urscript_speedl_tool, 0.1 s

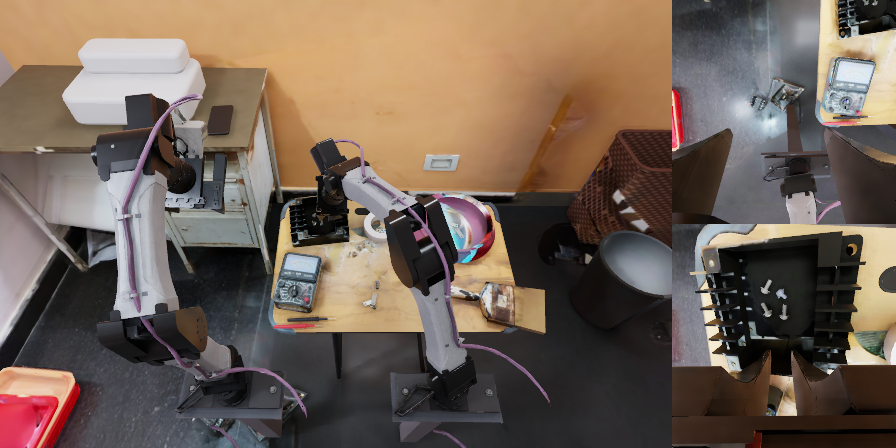R -53 830 600, -24 88 40, 97 24 6, 19. L -284 593 457, 2 88 48, 100 1 -5, 87. Camera 905, -2 82 57, 100 3 0

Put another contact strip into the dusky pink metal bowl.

speedl(in_tool([-0.200, 0.133, -0.118, -0.27, -0.37, 0.26]), a=5) # right
rq_move(199) # right
speedl(in_tool([0.000, 0.000, 0.000, 0.00, 0.00, 0.00]), a=5) # left
rq_move(0) # left
